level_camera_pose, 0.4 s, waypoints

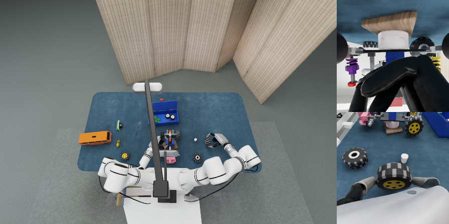R 308 1230 400, -81 58 -3, -5 -1 100, 67, tips -4 81 138, -14 139 154, -14 79 81, -30 80 71, -46 83 61. L -22 1209 383, 95 31 3, -3 0 100, 30, tips -1 92 122, 20 121 148, 18 80 81, 34 81 71, 54 79 71. Camera 1288, -1 88 48, 100 1 0
R577807350419558497495499600067t500500500i500500500m500500500r500500500l500500500 L494802346595531503497500600030t500500500i500500500m500500500r500500500l500500500

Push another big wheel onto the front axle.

R542803332418557498498502600021t500499500 L494803346595531503496500600000i500499500
